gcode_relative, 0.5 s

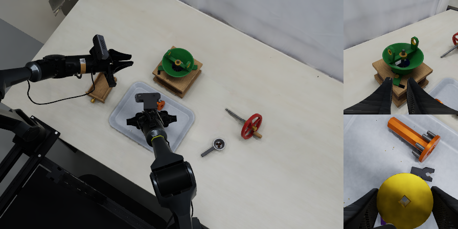R 263 -6 55, 27 20 -94, 59 -80 0, 56. L 348 137 209, 71 -60 -38, -65 -76 -1, 17. Camera -31 -272 1307, 26 17 -95, 54 -84 0

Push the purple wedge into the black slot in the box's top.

T1 G91 G1 X1.1 Y-0.4 Z-0.6 A0.0 B0.0 C0.0 S45.4
T2 G91 G1 X0.0 Y0.0 Z0.0 A0.0 B0.0 C0.0 S17.6
